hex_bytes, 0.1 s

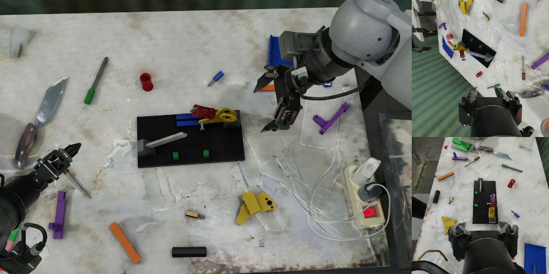R 108 800 360, -41 91 -4, -11 0 99, 88. L -249 747 250, 25 68 69, -70 62 -35, 49. Camera 996, 0 94 35, 100 0 0

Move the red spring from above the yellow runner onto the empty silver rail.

8428178278287E57C401D85078687E8118749AF742
